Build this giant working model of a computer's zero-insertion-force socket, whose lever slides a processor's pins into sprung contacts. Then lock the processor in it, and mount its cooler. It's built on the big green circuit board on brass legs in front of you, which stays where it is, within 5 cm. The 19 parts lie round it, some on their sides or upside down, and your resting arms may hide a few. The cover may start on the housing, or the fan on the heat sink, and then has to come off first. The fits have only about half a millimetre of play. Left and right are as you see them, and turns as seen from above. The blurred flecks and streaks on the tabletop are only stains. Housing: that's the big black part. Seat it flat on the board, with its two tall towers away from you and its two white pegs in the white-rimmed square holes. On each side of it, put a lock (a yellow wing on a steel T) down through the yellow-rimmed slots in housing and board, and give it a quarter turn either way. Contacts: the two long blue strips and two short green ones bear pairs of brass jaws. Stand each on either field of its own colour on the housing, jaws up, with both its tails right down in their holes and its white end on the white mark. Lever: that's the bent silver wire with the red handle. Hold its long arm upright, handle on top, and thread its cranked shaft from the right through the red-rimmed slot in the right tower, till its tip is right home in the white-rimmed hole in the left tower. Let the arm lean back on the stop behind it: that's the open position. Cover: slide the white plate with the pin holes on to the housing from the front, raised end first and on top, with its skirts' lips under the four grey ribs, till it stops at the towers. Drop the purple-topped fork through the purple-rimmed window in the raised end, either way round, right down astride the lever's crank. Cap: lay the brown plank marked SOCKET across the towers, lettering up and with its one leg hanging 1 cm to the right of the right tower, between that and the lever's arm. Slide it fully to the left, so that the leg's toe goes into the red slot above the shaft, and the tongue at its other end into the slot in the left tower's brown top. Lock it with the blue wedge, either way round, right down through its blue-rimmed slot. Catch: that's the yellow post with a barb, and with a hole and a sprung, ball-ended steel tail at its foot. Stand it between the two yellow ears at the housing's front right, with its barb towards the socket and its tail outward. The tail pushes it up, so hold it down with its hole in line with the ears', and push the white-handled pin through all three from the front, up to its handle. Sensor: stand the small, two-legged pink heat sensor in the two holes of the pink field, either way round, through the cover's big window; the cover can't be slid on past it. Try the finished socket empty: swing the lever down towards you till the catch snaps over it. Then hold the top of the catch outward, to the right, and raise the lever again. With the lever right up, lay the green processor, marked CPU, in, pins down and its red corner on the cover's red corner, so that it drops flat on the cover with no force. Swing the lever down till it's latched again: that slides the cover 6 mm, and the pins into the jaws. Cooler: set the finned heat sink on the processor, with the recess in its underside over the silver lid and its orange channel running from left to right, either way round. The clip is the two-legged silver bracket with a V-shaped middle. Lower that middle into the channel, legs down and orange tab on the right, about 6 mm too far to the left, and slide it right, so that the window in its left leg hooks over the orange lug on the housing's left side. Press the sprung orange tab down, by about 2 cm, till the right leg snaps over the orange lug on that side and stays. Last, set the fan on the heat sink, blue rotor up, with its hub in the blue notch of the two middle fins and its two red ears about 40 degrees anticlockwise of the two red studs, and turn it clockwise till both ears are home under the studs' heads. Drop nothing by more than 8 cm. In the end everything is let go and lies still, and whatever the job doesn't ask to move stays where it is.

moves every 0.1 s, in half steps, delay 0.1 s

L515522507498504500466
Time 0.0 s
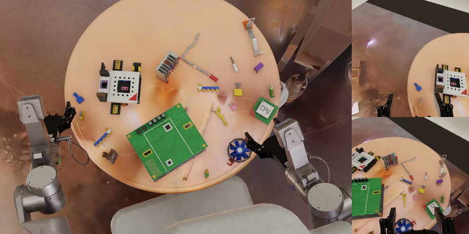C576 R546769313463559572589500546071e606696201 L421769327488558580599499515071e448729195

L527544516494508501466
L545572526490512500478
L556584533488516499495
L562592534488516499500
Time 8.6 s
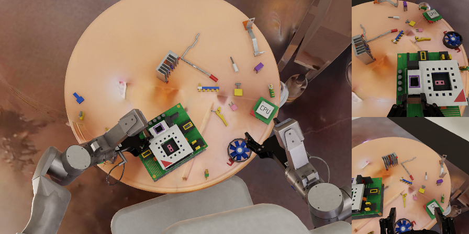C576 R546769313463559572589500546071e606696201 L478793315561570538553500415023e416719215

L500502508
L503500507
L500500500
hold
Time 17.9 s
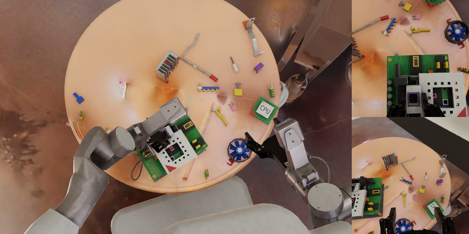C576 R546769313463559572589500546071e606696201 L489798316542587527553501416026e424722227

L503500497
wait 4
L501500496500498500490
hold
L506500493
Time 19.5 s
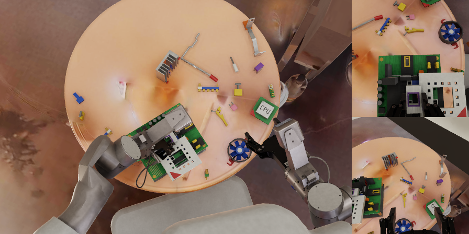C576 R546769313463559572589500546071e606696201 L492798311542587528554501416026e424723224

L509500488
L509500488
L509500488
L509500488
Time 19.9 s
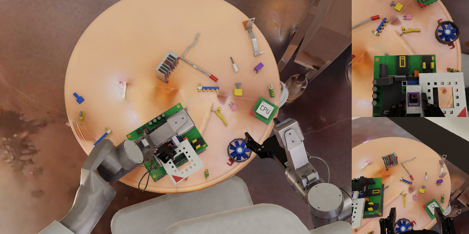C576 R546769313463559572589500546071e606696201 L493798309542587528554501416026e424724222

L509500488
L506500491
L503500497
hold
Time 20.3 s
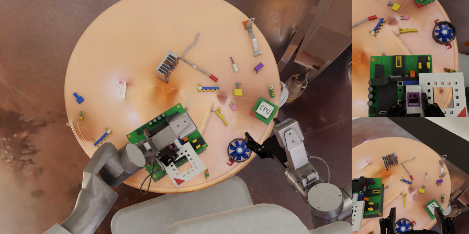C576 R546769313463559572589500546071e606696201 L494798307542587528554501416026e425724221

hold
L502500498
L503500497
L506500491
L509500488
L509500488
L509500488
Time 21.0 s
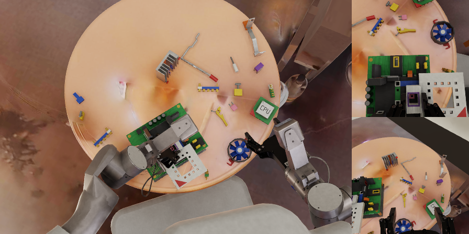C576 R546769313463559572589500546071e606696201 L495798306542587528554501416026e425724220

L509500488
L508500490
L506500491
L506500493
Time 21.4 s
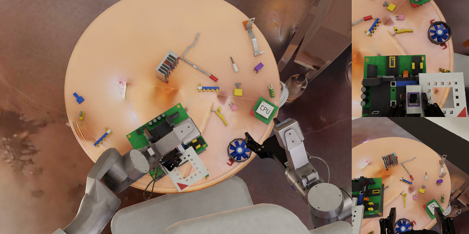C576 R546769313463559572589500546071e606696201 L496798304542587528554501416026e425724219

L503500495
hold
hold
hold
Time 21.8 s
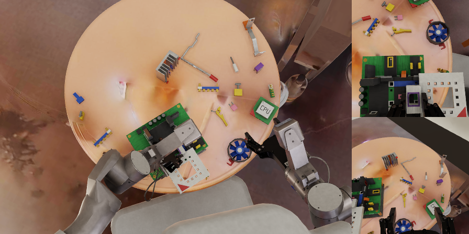C576 R546769313463559572589500546071e606696201 L497798303542587528554501416026e425724218

hold
L502500498
hold
L506500493
L509500488
L509500488
L506500489
L506500489
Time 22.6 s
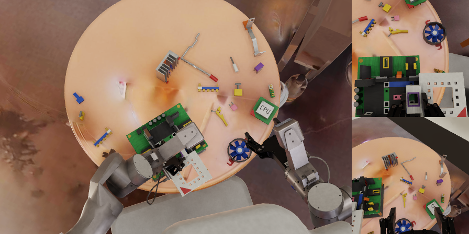C576 R546769313463559572589500546071e606696201 L498798301542586528554500416026e426725217

L506500489
L504502493
L501502496
hold
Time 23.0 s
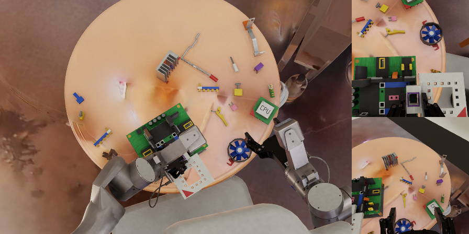C576 R546769313463559572589500546071e606696201 L500798300542586527554500416026e426725216

hold
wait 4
L500494498
L503490495
L506480493
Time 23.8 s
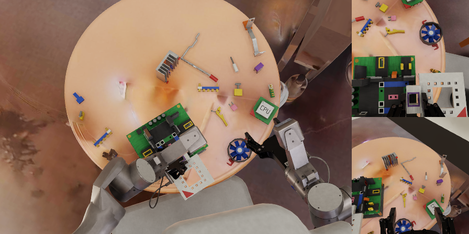C576 R546769313463559572589500546071e606696201 L500797299542587527554500416026e426725216

L506476491
L495454503500494498490
L482438517500490498490
L468406534500486498490
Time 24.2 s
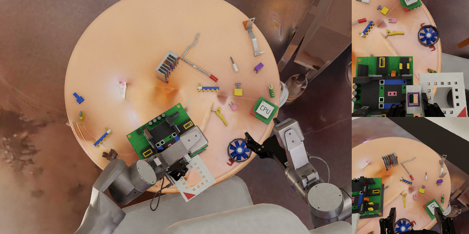C576 R546769313463559572589500546071e606696201 L500791298541587528556500417026e425724215

L460386542502484500490
L448384560504478501490
L440394567507476495490
L461436545502484498490
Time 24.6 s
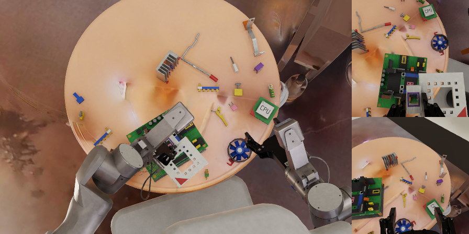C576 R546769313463559572589500546071e606696201 L491770307538586533567500426026e423723218

L448466552497476503490e634554485
L425480570493464505490e666562502
L395484596492446500490e669554523
L368496608489434495490e650536543
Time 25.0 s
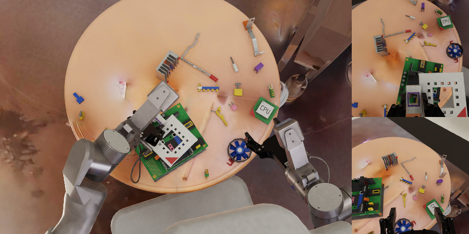C576 R546769313463559572589500546071e606696201 L482762318533585541574505433026e432727219

L365514610491434494490e618516561
L388526600495444493490e576500566
L424560573499464496490
L447592556499476496490
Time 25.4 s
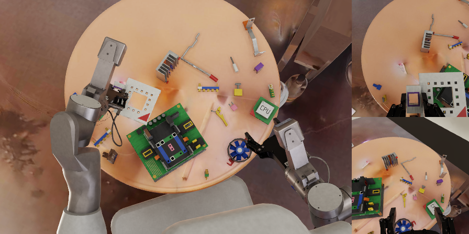C576 R546769313463559572589500546071e606696201 L458766338516586548594502466026e453730228

L466620533497482495490
L474626525497486497490
L481630520497488497490e503492525
L481630522499488496490e481492533
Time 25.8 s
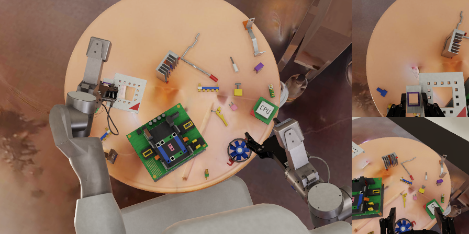C576 R546769313463559572589500546071e606696201 L450789346511586550598501478026e463729234

L472620516498490500490
L476608515496490499490
L489578514498494500490
L495552511498496498490e470486534
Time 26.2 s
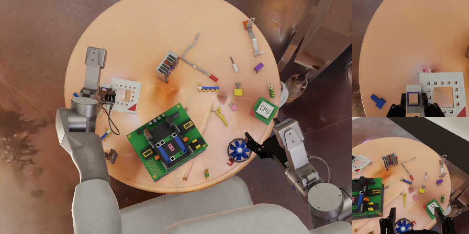C576 R546769313463559572589500546071e606696201 L445812349507586550599501485026e460726241

L498524508e474492517
L491508502
L499498504
L501498504
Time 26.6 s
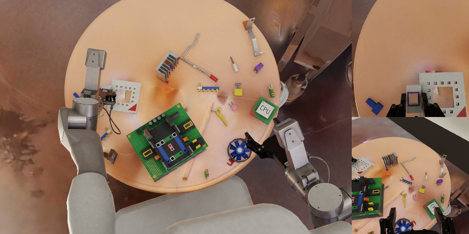C576 R546769313463559572589500546071e606696201 L445817350507587550599500487026e456725245

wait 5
L502506500
L504512501502500500490
L502510498
L502508498e484500499
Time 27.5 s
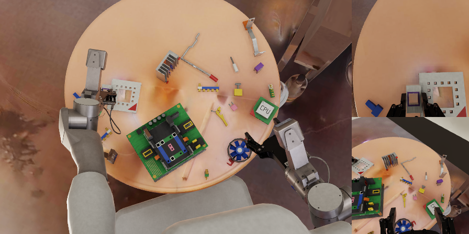C576 R546769313463559572589500546071e606696201 L445818351507586550599500486026e456724246

L502508500e479498502
L495510497
L498508498
L500504500
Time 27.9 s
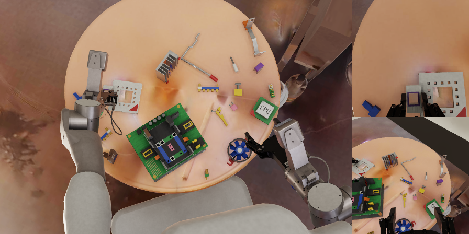C576 R546769313463559572589500546071e606696201 L445819351507586551599500487026e454724246

L500504500
Le487498501
Le486500499
L495502497
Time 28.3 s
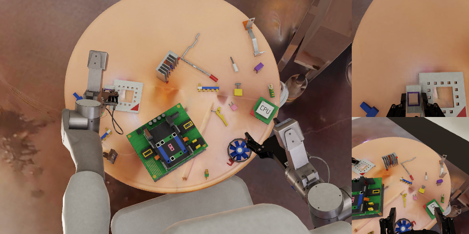C576 R546769313463559572589500546071e606696201 L446820351507586551599499487026e453724246

L497502497
hold
L498500498500500500514
L498500498500500500507
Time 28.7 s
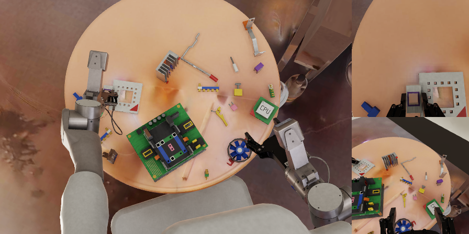C576 R546769313463559572589500546071e606696201 L445820351507586551599500486027e452724246

hold
hold
hold
hold
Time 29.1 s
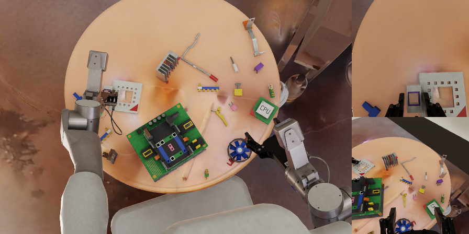C576 R546769313463559572589500546071e606696201 L445820351507586551599500486033e452724246

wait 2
L498496498
L499490494
L498484491
L498482489
L498482489e481508475
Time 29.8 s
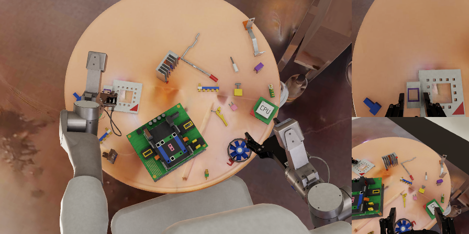C576 R546769313463559572589500546071e606696201 L445818349507586551599500487033e452726243

L498482489e477508476
L487460485
L482436482500504502500
L456432460502506500500
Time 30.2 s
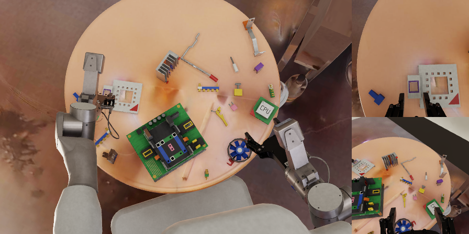C576 R546769313463559572589500546071e606696201 L444811346507586550599499486033e447727236

L432442438502506500500
L424492428500506502500
L432530436500506502500
L457548452
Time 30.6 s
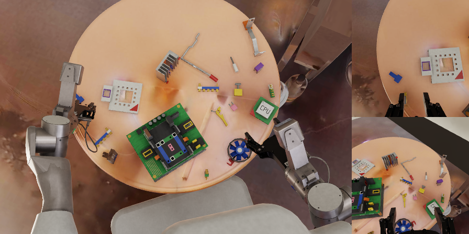C576 R546769313463559572589500546071e606696201 L432804335510586550598500481033e438729224

L472546471
L490524490
L495508495
hold
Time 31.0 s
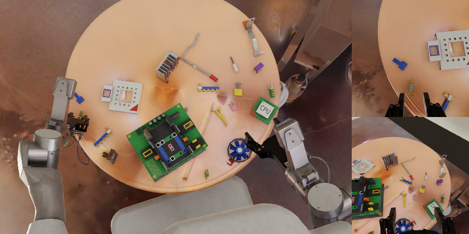C576 R546769313463559572589500546071e606696201 L428811330510586549598499480033e436728221

hold
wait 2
L499504506500500500479
L498510508500500500479
L499508506500500500487
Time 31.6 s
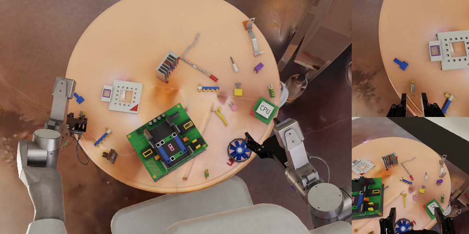C576 R546769313463559572589500546071e606696201 L427812330510586549598500481020e436728221

L503508507
L502510511
L502508509
L503508507
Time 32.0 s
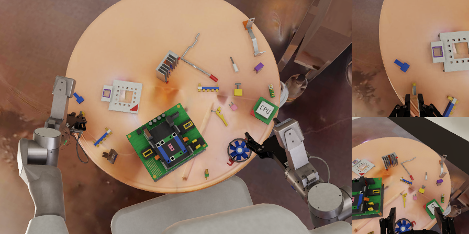C576 R546769313463559572589500546071e606696201 L427813331510586549598500481013e436728223

L504510509
L505508507
L505508507
L503512507
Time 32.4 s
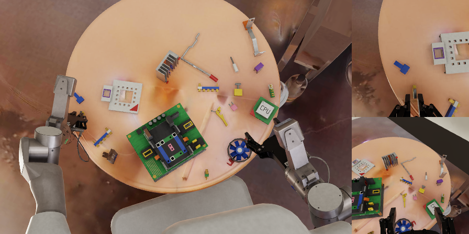C576 R546769313463559572589500546071e606696201 L427815332510586549598500481013e436728225

L503510505
L503508507
L504510509
L505508507
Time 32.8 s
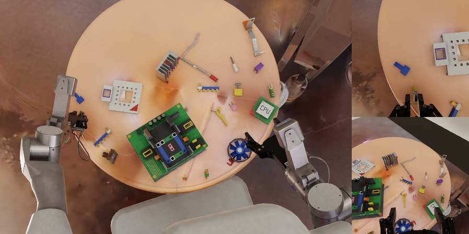C576 R546769313463559572589500546071e606696201 L427817333510586549598500481013e437728227

L505508505
L505508507
L505508507
L503506507
